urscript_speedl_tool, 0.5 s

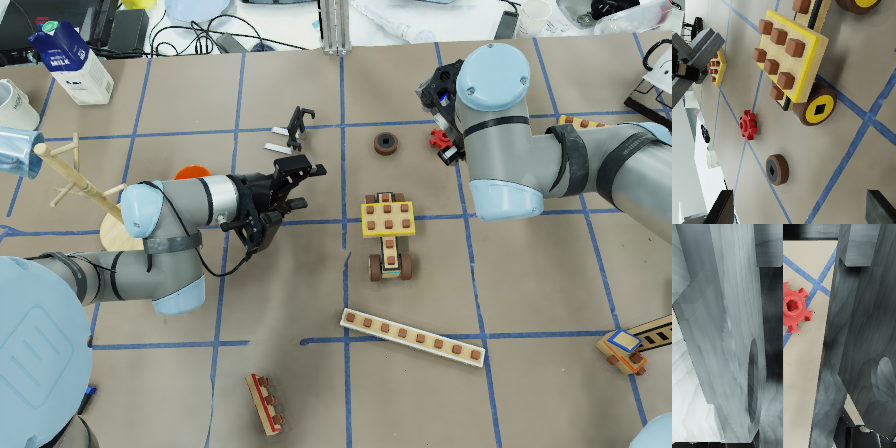R 210 660 452, 17 92 34, 79 -34 51, 48. L -75 689 394, 74 53 41, -46 85 -27, 87. Camera 802, -5 91 42, 100 5 0

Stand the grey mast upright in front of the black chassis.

speedl(in_tool([0.000, -0.002, -0.001, 0.00, 0.02, 0.00]), a=5) # right
rq_move(234) # right
speedl(in_tool([0.000, 0.000, 0.000, 0.00, 0.00, 0.00]), a=5) # left
rq_move(0) # left
